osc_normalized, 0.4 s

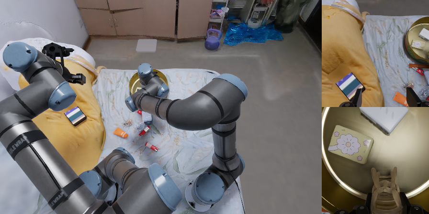R 577 30 98, 19 -2 -98, 9 -100 4, 42. L 372 323 467, 48 3 -88, 4 -100 -1, 65. Camera -133 -48 1048, 55 0 -83, 1 -100 0

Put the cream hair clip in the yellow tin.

[-0.002, -0.002, -0.024, 0.000, 0.000, 0.000, -0.31, 0.000, 0.000, 0.000, 0.000, 0.000, 0.000, -0.49]
